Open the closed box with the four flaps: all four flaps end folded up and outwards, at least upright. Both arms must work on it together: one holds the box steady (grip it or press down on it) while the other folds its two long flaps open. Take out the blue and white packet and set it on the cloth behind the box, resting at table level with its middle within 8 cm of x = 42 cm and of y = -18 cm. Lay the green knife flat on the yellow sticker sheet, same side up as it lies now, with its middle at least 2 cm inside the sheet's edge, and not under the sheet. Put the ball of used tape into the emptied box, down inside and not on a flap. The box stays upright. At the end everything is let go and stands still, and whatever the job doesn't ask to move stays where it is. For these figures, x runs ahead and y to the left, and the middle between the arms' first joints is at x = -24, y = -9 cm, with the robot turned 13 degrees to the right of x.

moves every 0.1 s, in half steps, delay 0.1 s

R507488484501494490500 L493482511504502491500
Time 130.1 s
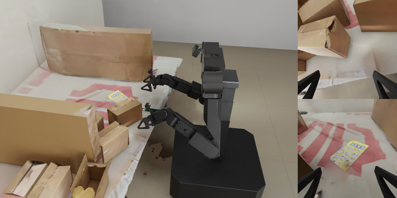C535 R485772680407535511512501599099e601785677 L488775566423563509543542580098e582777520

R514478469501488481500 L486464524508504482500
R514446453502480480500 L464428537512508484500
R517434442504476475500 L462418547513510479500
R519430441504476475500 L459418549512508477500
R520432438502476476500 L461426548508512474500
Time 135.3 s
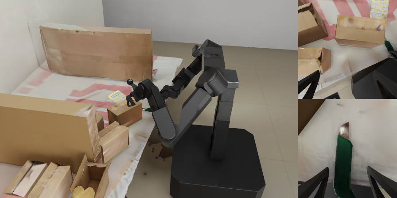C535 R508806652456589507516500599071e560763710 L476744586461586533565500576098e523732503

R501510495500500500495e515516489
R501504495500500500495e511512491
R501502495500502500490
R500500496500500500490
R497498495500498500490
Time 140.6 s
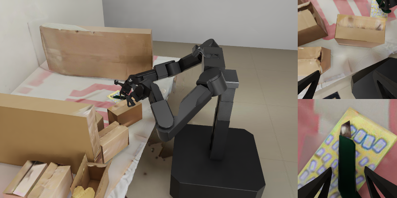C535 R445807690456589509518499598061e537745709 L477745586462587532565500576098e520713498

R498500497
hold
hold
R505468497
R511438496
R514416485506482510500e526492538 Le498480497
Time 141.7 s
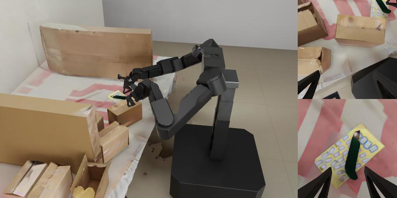C535 R451788684446584505490488599061e544741719 L476745586462587532565500576091e518709499

R553474463527442515500 L445526550491506492466
R553476463525442516500 L436528565490510490487e435478576
R550474467526444517500 L429530561489508488500e436472581
R550472467527446515500 L425528554486504487500
R545468463527446515500 L426530556488504486500
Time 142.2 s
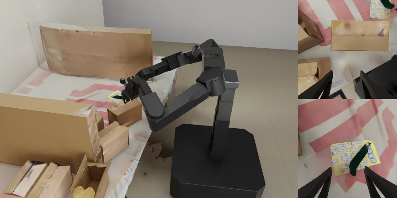C535 R464782673435576491444461573061e551734729 L463751598473593526572502570050e506707515

R540462461525444520500e517470525 L428532560488506486500
R542472460526444517500e512474521 L428530555489504488500
R542480460525446516500 L430530551489502488500e460468599
R536480454525446516500 L441534545490500490500e468470592
R533480453525446516500 L443534537488500495500
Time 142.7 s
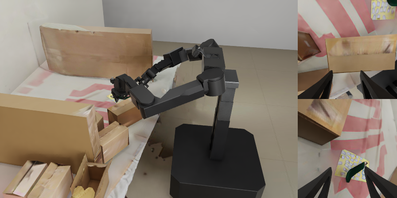C535 R471776662432570476427440532061e552728733 L450759611485597519577500564050e497705533

R534486451526446517500 L462544534494500494500
R535490452525446516500 L475550528497498495500
R536492447524446514500 L487544517
R532488447523446517500 L499544510e496502525
R525490439520450514500 L503528505e497494515
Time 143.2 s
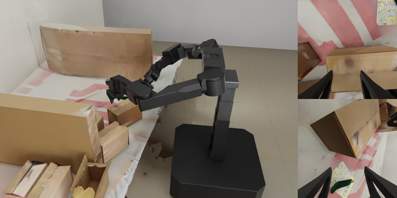C535 R478773650439568460433428482061e547721732 L443767617487598516578500563050e494705546

R521494440519458512500 L500510504
R505500444515466510500e463502471 L496498509
R497504446510474506500e463506468 L497496511
R487506461505488504500 L499496510
R479506480 L499496510
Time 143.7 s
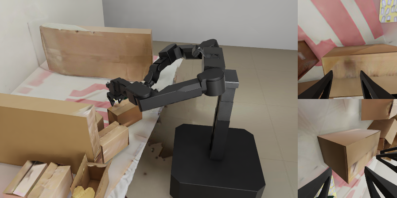C535 R481773636447569450449427454061e539720727 L444770617488598515577500563050e494705547

R486508499 L500496507e497482511
R494508501 L498496504e497484506
R499504503 L496496498
hold
hold
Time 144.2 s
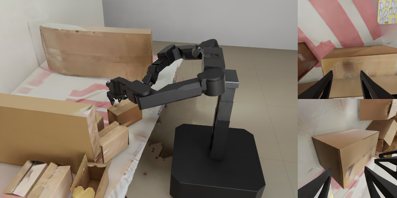C535 R478773635447569450449427454061e537720724 L443770618488598515578500563050e493703549

hold
hold
hold
hold
R494504497500496500500 L508516502
R488508491500492500500 L514532504
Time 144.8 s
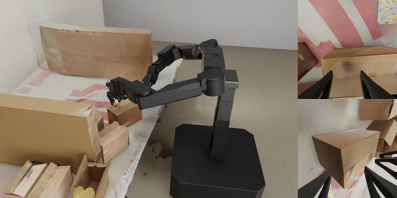C535 R478774635447569450450427453061e537720724 L443770618488598515577500563050e493703549

R488508495 L513534502
R493504500 L513536499
L511530496
L509524492
L509520492
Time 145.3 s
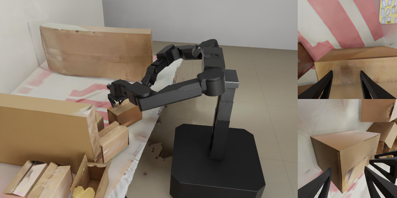C535 R477775634449569449452428451061e535720723 L444775619487598516577500564050e494705549

L508514493
L505512493
L505510493
L505510493
L505510493
L506510494
L506510494
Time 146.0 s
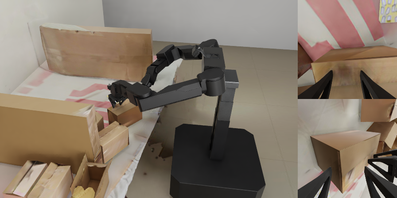C535 R477775634448569449452428451061e535720723 L445775619487598516578500563050e494706549

L504510495
L504510495
L503510494
L503518494
L504524495
L503524494
L506524494
R494500494 L506524494
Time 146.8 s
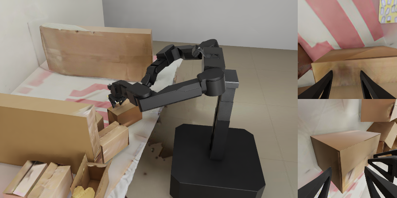C535 R477775634448569449452428451061e535720723 L445775619487598516578500563050e494706549

R489500488 L506524494
R482498480 L506524494
R479494475 L506524494
R486486483 L506524494
R488480484 L506524494
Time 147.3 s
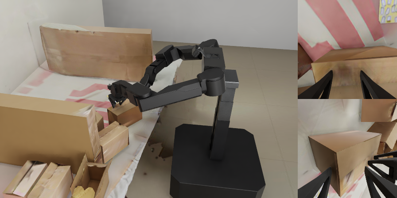C535 R475776632450570450450429450062e533720721 L445775619486598516578500563050e494706549

R488472484 L506524494
R491466484 L506524494
R491460484496498505500 L506524494
R491460484494498506500 L506524494
R491458484495498507500 L505524493
